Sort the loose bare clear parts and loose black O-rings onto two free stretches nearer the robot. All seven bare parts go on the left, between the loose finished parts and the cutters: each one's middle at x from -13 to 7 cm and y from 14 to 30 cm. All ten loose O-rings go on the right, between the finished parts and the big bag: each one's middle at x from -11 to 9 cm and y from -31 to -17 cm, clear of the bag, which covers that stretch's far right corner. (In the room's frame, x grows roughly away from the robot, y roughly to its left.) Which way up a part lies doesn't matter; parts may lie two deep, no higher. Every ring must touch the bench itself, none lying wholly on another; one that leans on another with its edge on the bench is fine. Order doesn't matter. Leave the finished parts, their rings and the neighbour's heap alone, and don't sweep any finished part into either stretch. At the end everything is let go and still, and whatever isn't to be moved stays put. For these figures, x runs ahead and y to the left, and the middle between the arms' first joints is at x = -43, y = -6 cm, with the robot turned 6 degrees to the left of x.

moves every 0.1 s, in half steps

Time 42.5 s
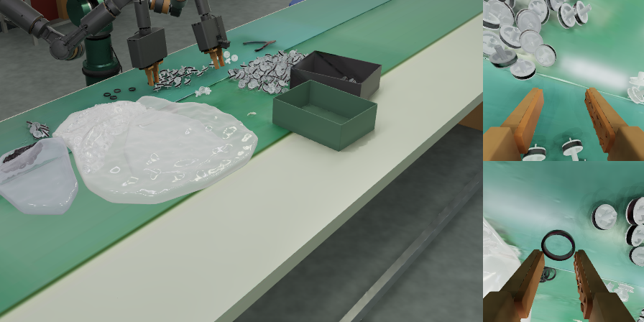C532 R427695680510599489545506589022e359672690 L478697711526593473460485410031e432667793

R392532589502508496500 L453502382504504505500
R405530577500506497500 L463498400
R419526568500506497500 L470496418500502503500
R445522546e459538553 L481502443
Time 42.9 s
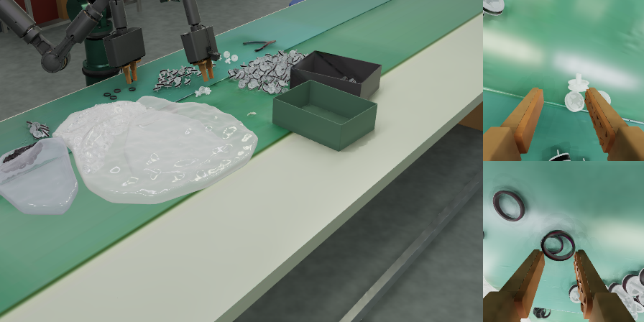C532 R408701695511599488550505587022e347685701 L471698692523594473459484410031e434652784

R466522528e468526540 L493506464
R485514513 L497504484e519476492
R495504504 L500498494e513490497
hold
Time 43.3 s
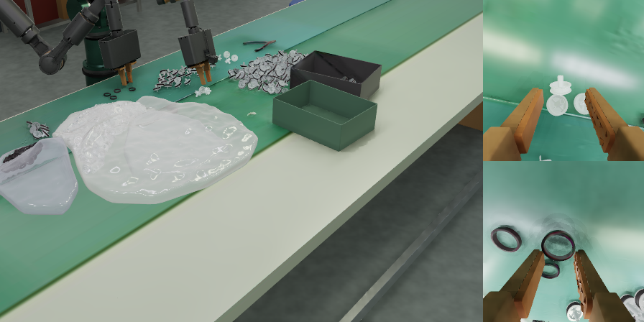C532 R405703697511599488550505587022e343688705 L470699688523594473459484410031e437647782

hold
hold
hold
R500502500499500498500 L504508502501500502500
R500506500499500496500 L508514504
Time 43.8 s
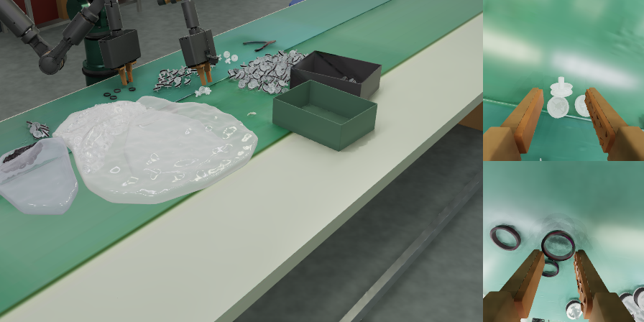C532 R405703697512598488550504587022e343688705 L470699688522594473459484410031e437647782

R500510500500500494500 L509522498
R499510498499502493500 L508530494
R499510498 L506526495
R499508498 L506518495
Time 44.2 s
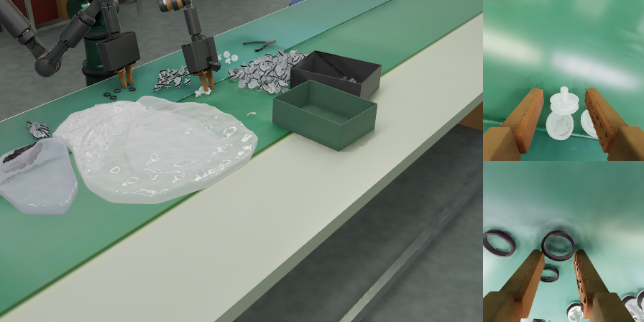C532 R405705697516598487551503586022e340690705 L472705687522594473459484410031e439646782

R500504500500500500510 L503508497500500500480
R500500500500500500510 L501502502500500500480
R500500500500500500505 L501500502500500500488
L500500500500500500491e508496501
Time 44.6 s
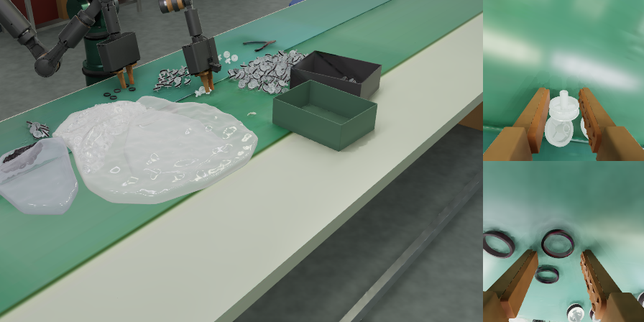C532 R405705697516598487551503586032e339690705 L472705687522594473459484410022e439646782

L500500500500500500491
L503500500502500499491
hold
hold
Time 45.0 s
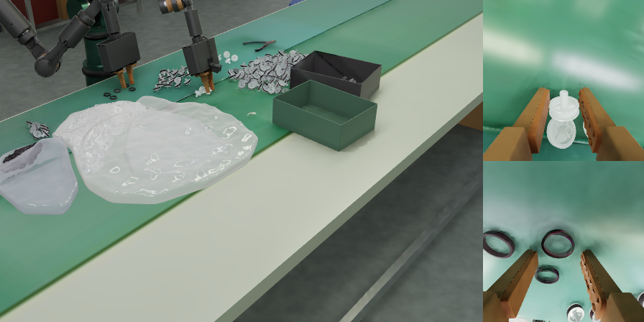C532 R405705697516598487551503586032e340690705 L472705687522594474459485410022e440645782

hold
hold
R503494497 L498490501
R508490494 L498478501
R518482485501502502515 L497460503
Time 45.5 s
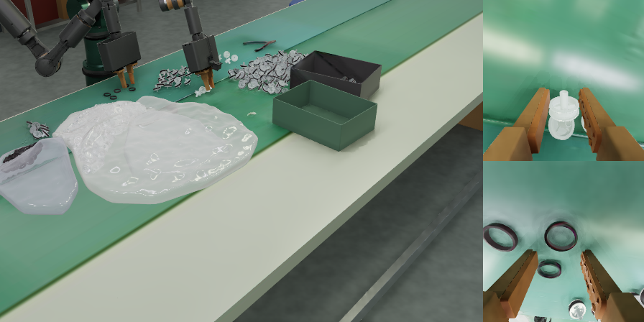C532 R406704696516598487551503586035e341689704 L472702688523594474460485410022e440645782

R525476477503502503516 L495444504
R535470468503502503508 L496442511498502501490
R543468461504504505500 L499446517500504500490
R555472454505506503500 L502470546500510500490
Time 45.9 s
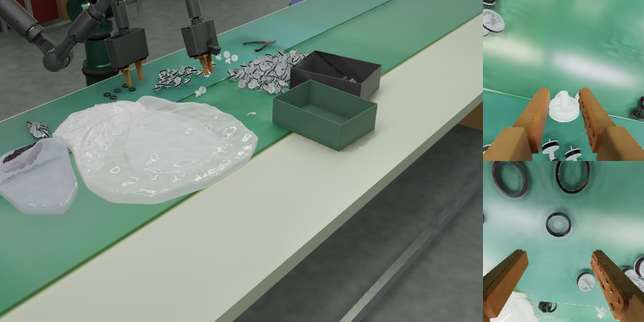C532 R414698688513599489553502585047e351682699 L472690691522594473457485411022e439648783

R561476446505506503500 L505488569500516500490e504578536
R563486442505506506500 L508512600503520503490e507602555
R563494442505506506500e549448474 L512518620501526502490
R562500443505506506500e546448480 L511524632500528503490
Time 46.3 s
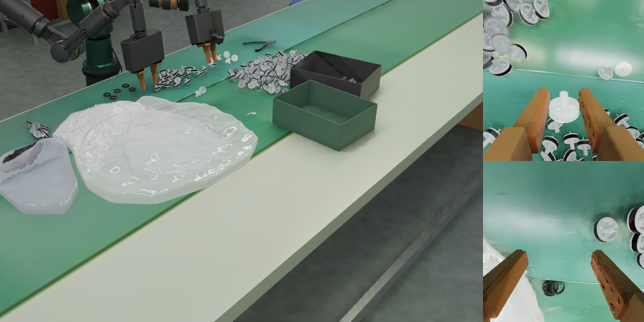C532 R427697676508599493557501582047e361672693 L474690713516594471442485420022e440666794

R561502446505506506500 L512522636501528502490
R554510449504506505500 L514520635500528500490
R548518454504504505500 L514520635500528500490
R538522465503504503500 L514520635500528500490
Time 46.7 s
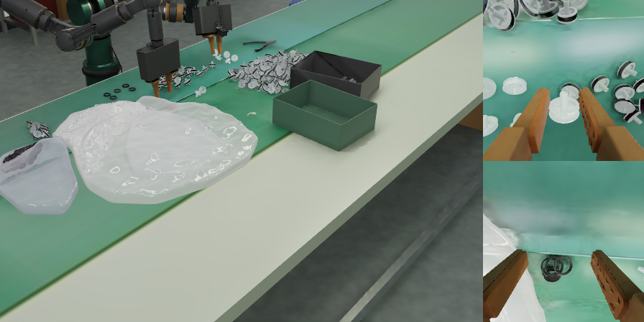C532 R439699666505600496560500580047e368662688 L476694741509594468426485434022e442682809

R528522471503504503500 L514518632498528501490
R519518482 L513514612497522500490
R511510488 L512512592499518498490
R505504496 L506516560500512500490
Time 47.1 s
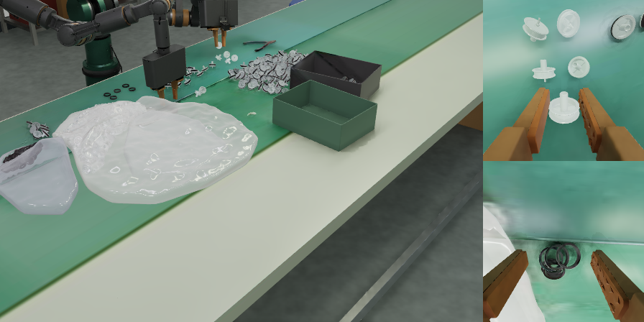C532 R442703663503600497561500579047e370658686 L478697763503594466416484447022e445690823

L506518535500506500490
L503522516
L500522506
L498514501
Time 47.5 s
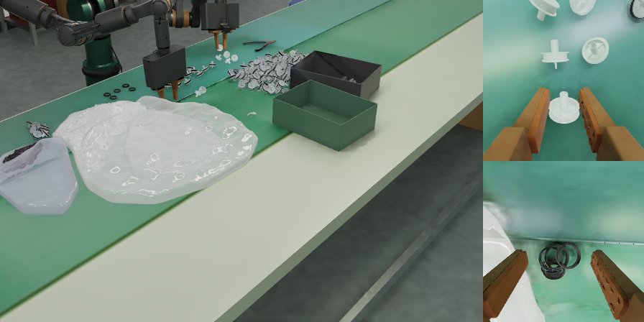C532 R442703663503600497561500579047e370657686 L478700766502594466415484449022e445693827

L501504502
hold
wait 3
R505502496 L497504500
R508502494 L497506500
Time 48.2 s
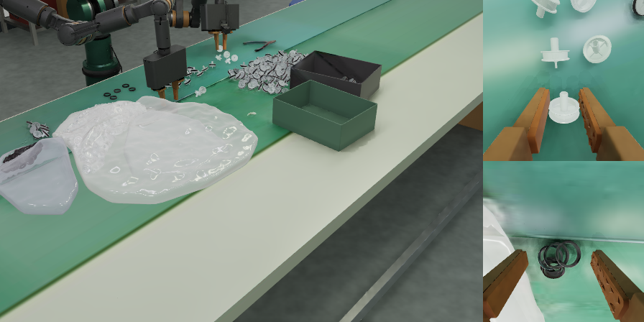C532 R443703662503600497561500579047e370657686 L478701766502594466415484449022e445693828

R506506495498502501500 L498508501
R505512496 L500510500
R502518499 L500510500
R500520500 L500508500
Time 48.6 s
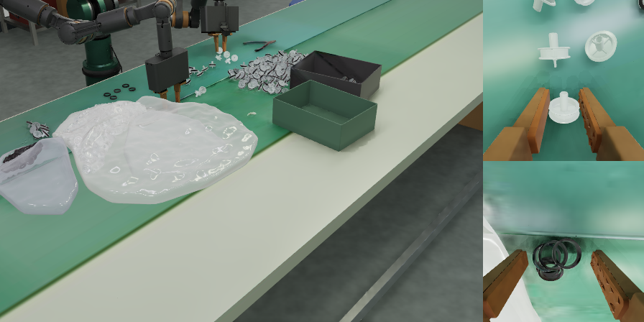C532 R444705662503600497561500579047e371656686 L478703766502594466415484449022e444694829

R500516500 L500504500499500498514
R500512500 L498500501499500498513
R505506506 L498500501500500500508
R510502512500502500500
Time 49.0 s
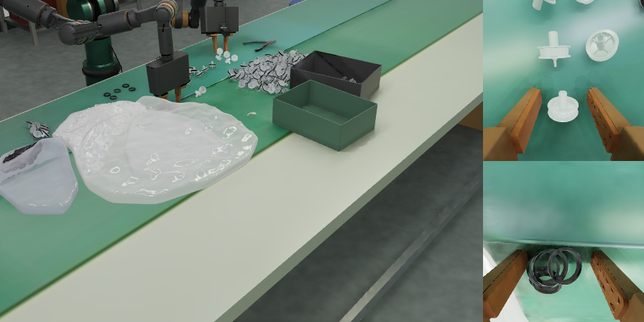C532 R444708663503600497561500579047e371656687 L478703766503594466415484450034e444694830

R517500520500508500500
R519500523500512500500
R522500523500516500500
R522500523500520500500
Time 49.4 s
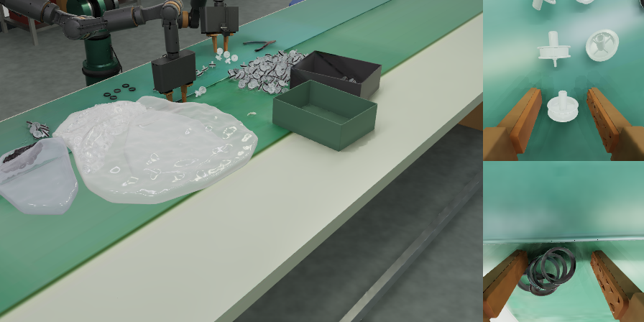C532 R449708667503600496569501572047e374653690 L478703766503594466415484450034e444694830

R524500522500528500500
R527500519500536500500
R526498512502540499500
R524498506500542497500
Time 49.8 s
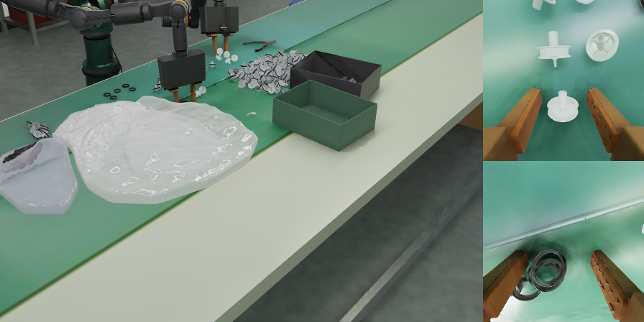C532 R454708670503600496587499550047e378647693 L478703766503594466415484450034e444694830

R514490501497524497500
R504480502
R500474503491504502500
R495474504483506504500
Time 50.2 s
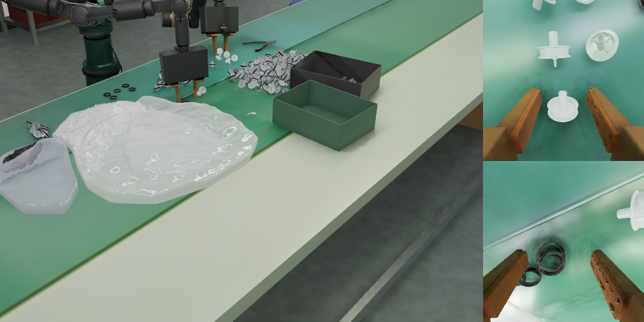C532 R455704671503600491590501543047e379646695 L478703766503594466415484450034e444694830

R493480511464510501500
R493488516449514498500
R494496521462510498500
R494500515476506499500
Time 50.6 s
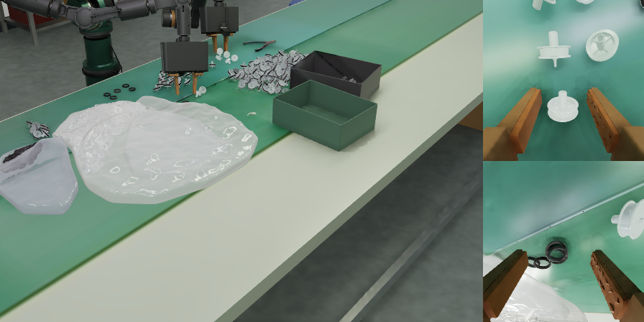C532 R454701673501593463594512533047e377651704 L478703766503594466415484450034e444694830

R497500505489504499500
hold
hold
hold
hold
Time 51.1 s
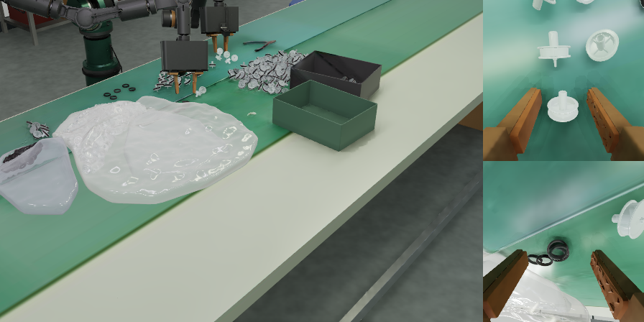C532 R454701674501592460594513532047e377652705 L478703766503594466415484450034e444694830

R500500494499508496489
R501502489501514492489
R500516482503522485494
R501528476505530481500
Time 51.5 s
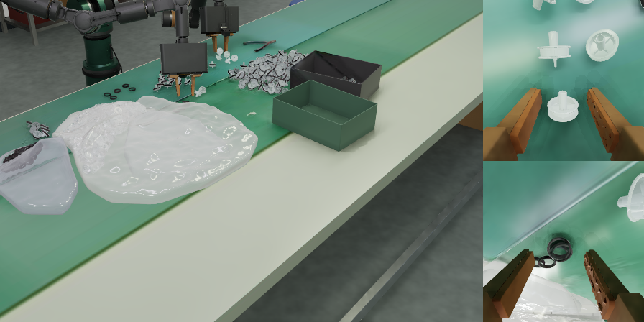C532 R454703671504592461598504519037e376654704 L478703766503594466415484450034e444694830

R499528480502522487500
R500522487500510494500
R499512493502504499483
R497502497500500500483
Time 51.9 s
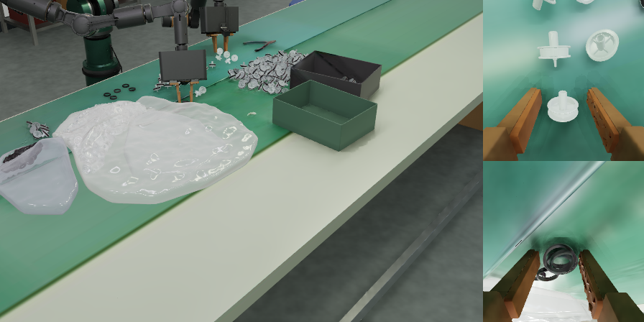C532 R454706669505592462599499511027e375656703 L478703766503594466415484450034e444694830

R498500501500500500491
R500500500500500500495
hold
hold
R500500500500500500506
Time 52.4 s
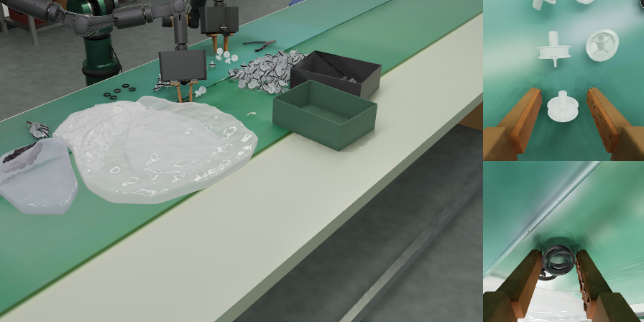C532 R454706669505592462599499511024e374657703 L478703766503594466415484450034e444694830

R500494500 L500490500
R501490502 L500478500
R494482502502502499500 L500462487499502498500
R490474503503504497500 L497450474497504500500
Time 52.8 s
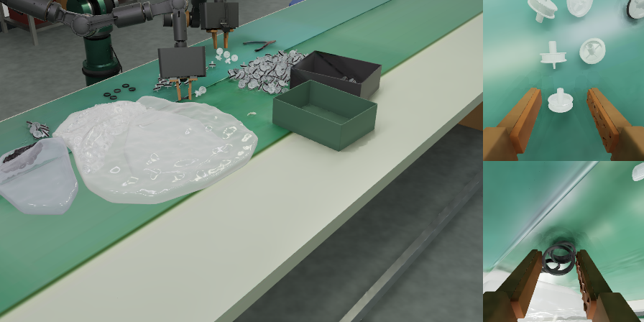C532 R453703669505592462599499510024e374657702 L478698765503594466415485450034e445692826

R478476505507508496500 L492454444494512500500
R464482507512512495500 L487464419492518499500
R447490511515518493500 L482484395490522498500
R435498513518524490500 L479500376487526498500
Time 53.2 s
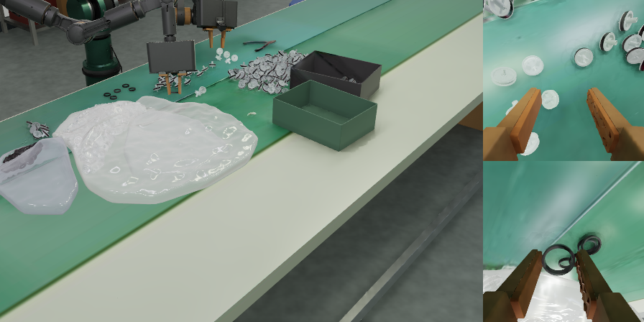C532 R444700671505595470600494499024e370663701 L475693746498591460409482464034e448686817

R421504515522528492500 L476510372487526498500
R412504517525532492500 L477512370487526498500
R409504516525534492500 L477510370486526496500
R409504516525534495500 L478510372486526496500
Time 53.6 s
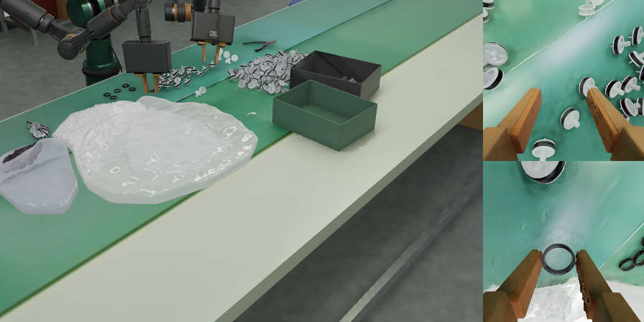C532 R425700674505599487596491474024e361674703 L470696718491587451403482485034e450680809

R419504516523530496500e472534532 L477510373485526494500
R428504514520526496500e477526532 L477510373485524494500
R443504514516520497500 L479508392488520495500
R455506509513516500500 L485504411490518495500
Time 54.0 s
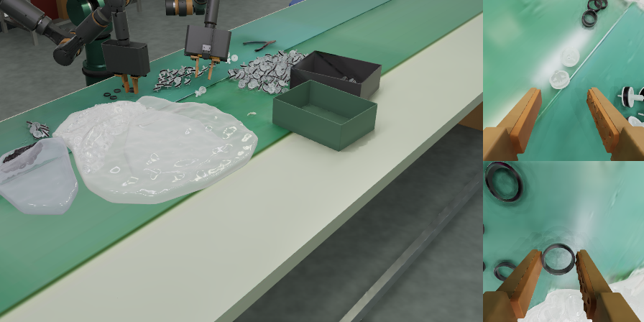C532 R411701676506600499590494456024e357680708 L465698693486582444401485503034e452671801

R471508506508512501500 L490508435495512497500
R483510504506508500500 L494510455496506498500
R491506502 L496506480
L499500496
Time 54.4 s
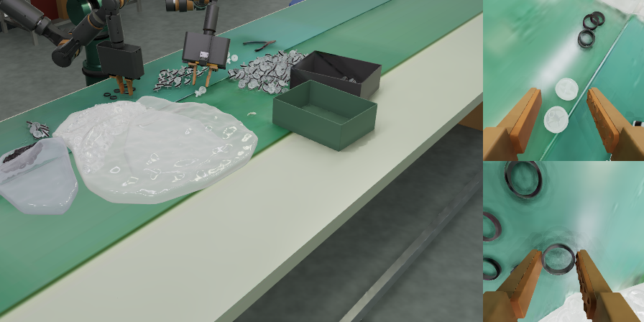C532 R407703677505600502587496451024e355681709 L464700685484580443401486508034e453666797

hold
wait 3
R500502500 L496506498
R500504500500500497500 L492512494
R500508500 L493520488
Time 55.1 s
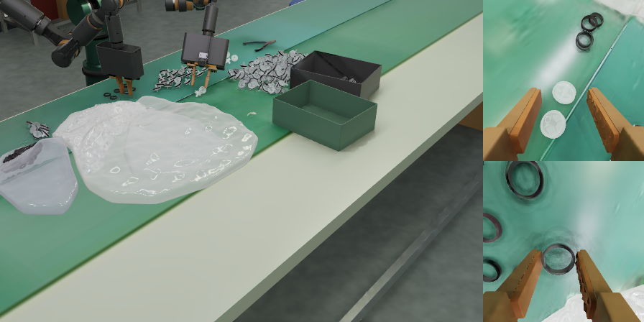C532 R407703677506600502587496451024e355682710 L463701684484580443401486508034e452666797

R500512500 L493526482
R500510500 L496522485
R500506500 L497514490
R500504500500500500514 L498506494499500498488
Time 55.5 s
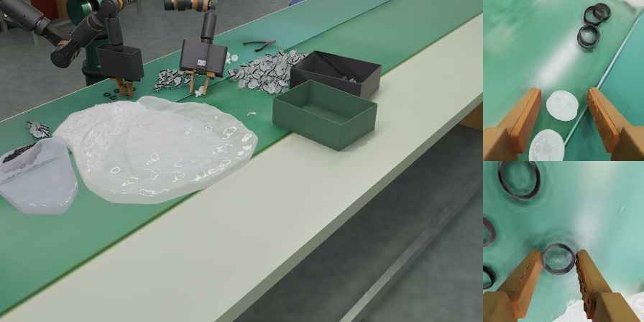C532 R407705678507600503587495451027e354682710 L462705682484580443401486508031e452665796

R500502500500500500511 L499502498499500498488
R500500500500500500505 L500502500500500500483
L501502502500500500487
L501500502500500500491
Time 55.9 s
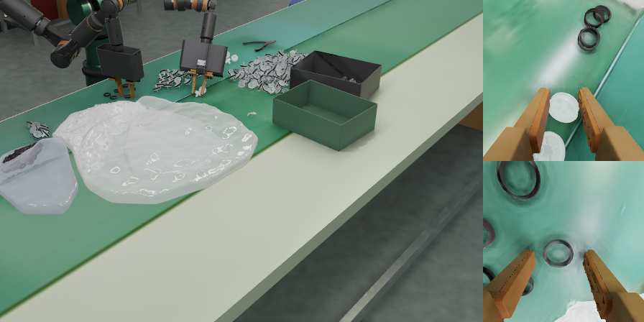C532 R407705678507600503587495451036e354682710 L462705681484580442401486508021e452665796

L500500500500500500492
L499500498500500500491
L500500500
hold
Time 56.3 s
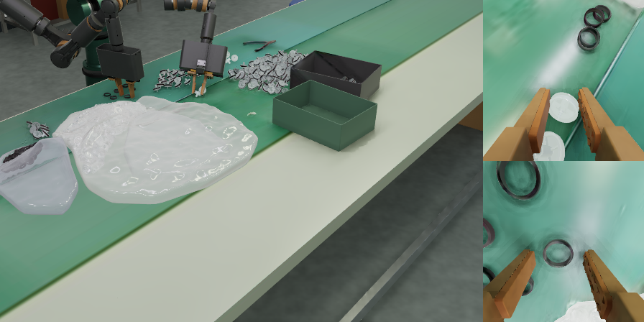C532 R407705678507600503587495451036e354682710 L462705681484580442401486508021e452665796

hold
R500496500 L502496499
R500490500 L502492496
R507484499498498501500 L504482499
R517478499496496501500 L504474502
R533480496491494502500 L507462523500498500490
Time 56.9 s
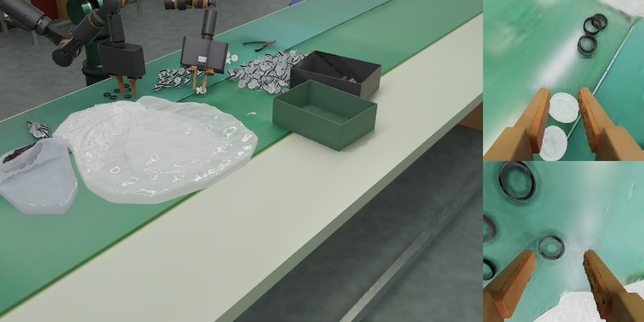C532 R410702677506600501588495453036e356680709 L463700682485580442401487508021e452665796

R546486495490492503500 L509454545500494500490
R560486494487488506500 L510468578500490500490
R572484492484486506500 L510484604500486500490
R580482490482486507500 L509498626501484502490
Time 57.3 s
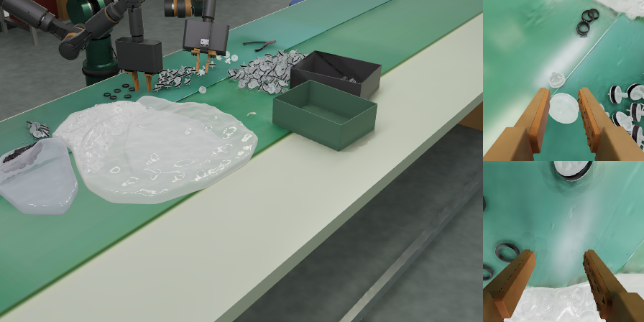C532 R423699675502599490592494461036e364672706 L465693700489580441401487500021e450676805

R586482490481486508500 L508502637501482502490
R589488488479484510500 L509504641500480500490
R586496485479484510500 L508504643500482500490
R577506482482486510500 L508506643500482500490
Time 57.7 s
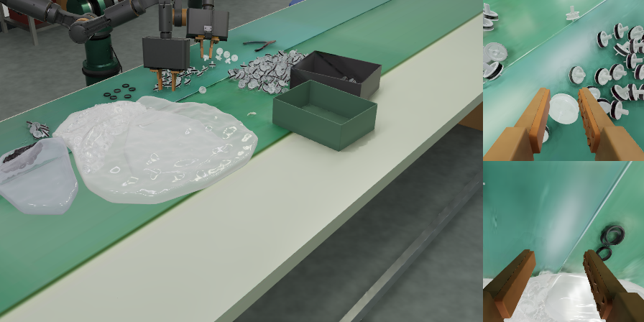C532 R442698672498597476596496472036e373659704 L468693730498580441402487486020e445690822

R568512482484488509500 L509504641500482500490
R553516482487490506500 L508520624498484501490
R541516484488492505500 L508534606498486501490
R525512489491496502500 L504536573501490502490
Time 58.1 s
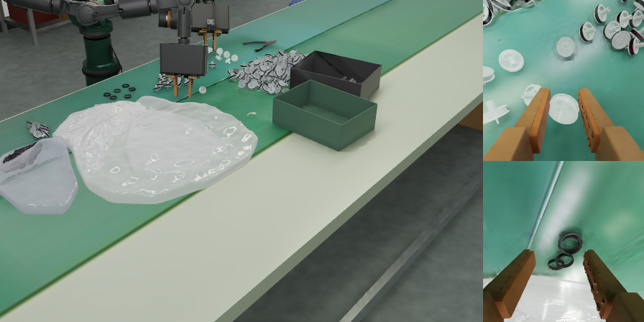C532 R452701669496594467598497480036e380647704 L469697754504580440404487475020e439698838

R515508493494498500500 L502532546
R507504496 L500518521
L498506507
hold
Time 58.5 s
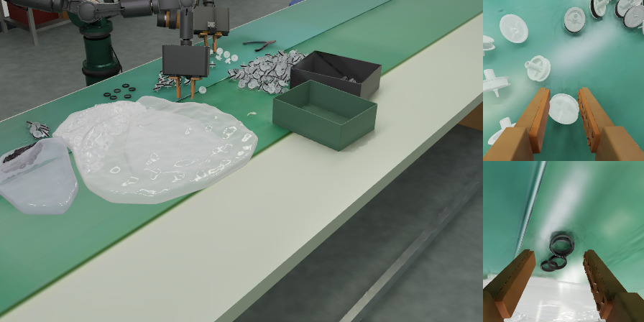C532 R454702668497594465598497481036e380646705 L469700758505580441404486474020e437700844

hold
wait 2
R500504500502502499500 L500504500499498498490
R500506500503502497500 L500506500
R500512497509506495500 L498510501
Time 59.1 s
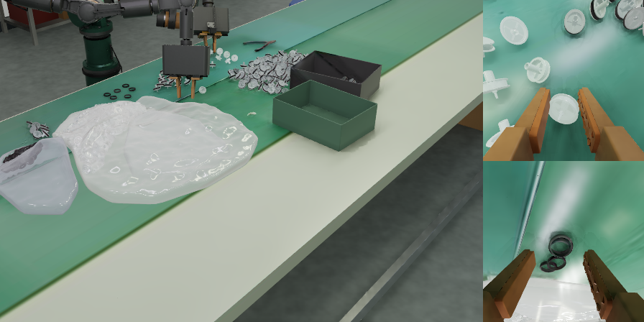C532 R454703669497594467598495479036e380646704 L469701758506580440405487473020e436701845

R500516494513508494500 L500512500
R499516493512508495500 L498510501
R500516494507508496500 L498508501
R499512496504504499500 L500504500500498500514
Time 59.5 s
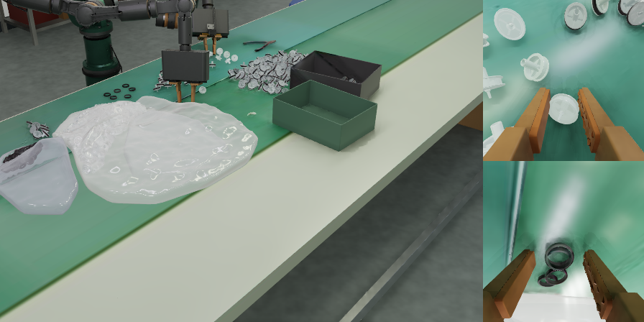C532 R454706668499597474596494474036e380647702 L469702758506580440405487473023e435701846

R499508498 L500502500500498500514
R502504499502500499484 L500500500500500500508
R502502499502500499484
R499500498500500500491
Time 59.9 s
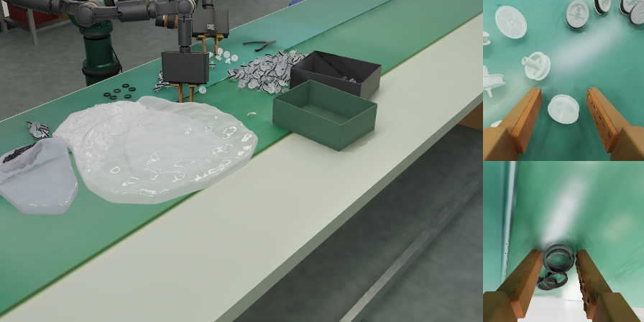C532 R454707667499597475596494473024e380647701 L469703758506580440405487473034e435701846

R500500500500500500495
R500500500500500500495
hold
R500490500500500500506 L499490498
R501480502 L499480498
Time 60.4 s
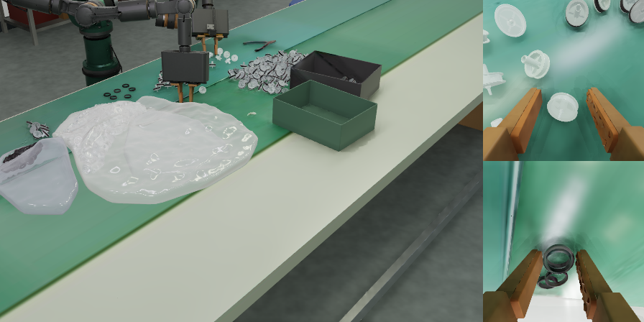C532 R454706667499597475596494473024e379648701 L469702758506580441405487473034e436700844

R486466509503498500500 L499466483503498500500
R472456516506496500500 L499456467506496500500
R445466528511490501500 L497462434508490501500
R423478536516486500500 L495474410513486500500
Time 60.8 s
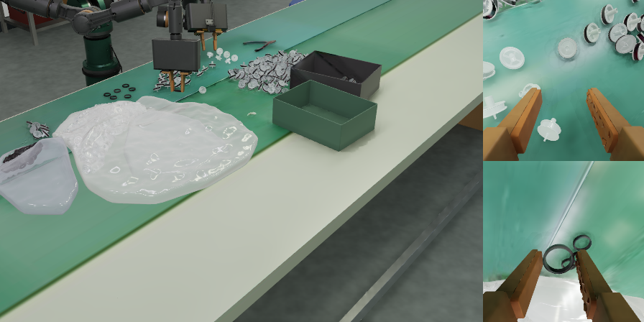C532 R446697672500598481598496478024e375655702 L469695749509584446407488466034e438695830

R400492543520486499500 L490486386517484499500
R385498550523484499500 L488496371520482499500
R379500552523482499500 L487496367521480498500
R378500553524480498500 L489496368521480498500
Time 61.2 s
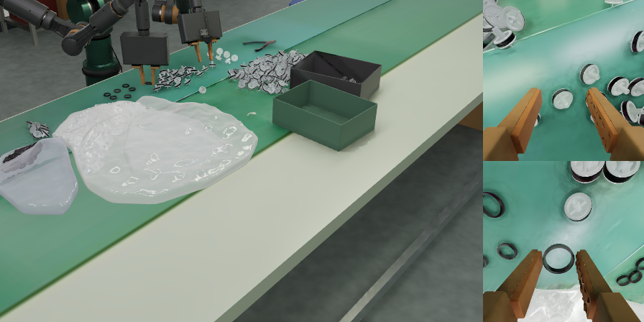C532 R421696682501600497600499491024e364672706 L467696723517591462413496451034e438680807

R380502554523482496500 L490494367520480496500
R382504552523482496500 L489494368520478496500
R398518544520484496500 L491500387517482496500
R416532537516488497500e449540545 L495504405515486496500
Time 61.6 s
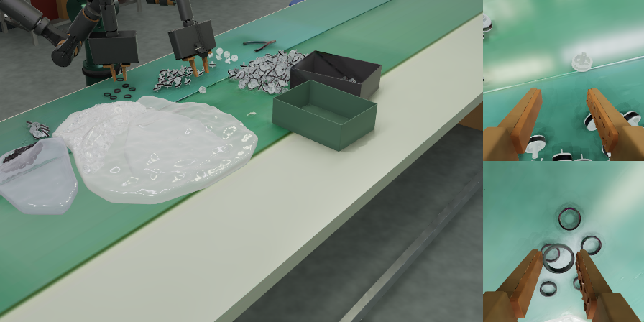C532 R398699692503599512600497503025e353683713 L465697698524595478421506438034e438657787

R441532526512492498500e463528539 L503510435509490495500
R466524518507496499500 L505506459505496496500
R485512507 L503504482
R496504501 L503496495
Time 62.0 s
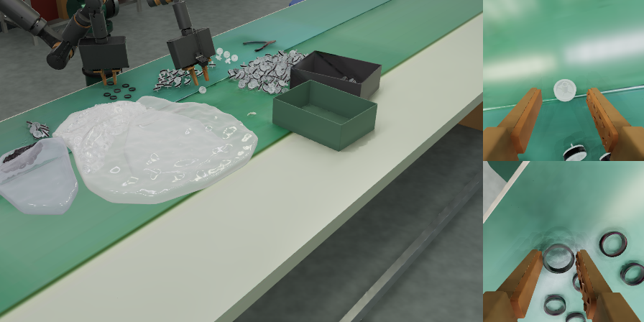C532 R391703696502598517600497506025e347687718 L466699690526595482424509436034e439641780

hold
hold
hold
hold
R500502500500500497500 L500508500
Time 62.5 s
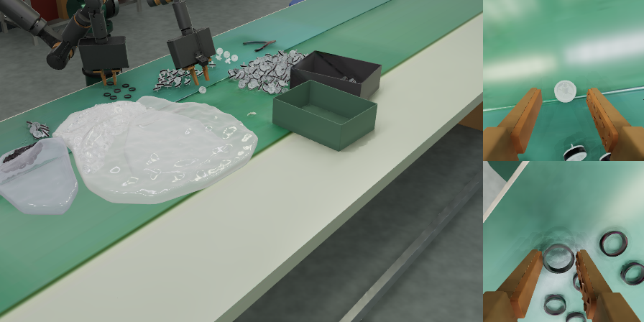C532 R391703696503598517600496506025e347687718 L466699690526595482424509436034e439641780

R500506500499500496500 L498516501500498500500
R498508501498500494500 L503524500
R498510501 L507530496
R497510500 L507524496
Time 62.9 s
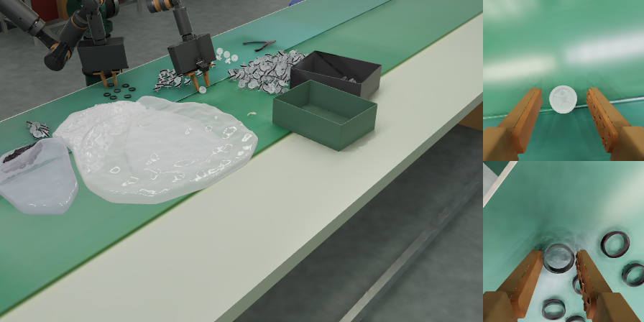C532 R391704696506598516600493506025e345688719 L467704689526595482424509436034e439640779

R499506498 L506516498
R500504500499500498514 L503508497500500500489
R500502500499500498510 L502502499500500500489
L500500500500500500483
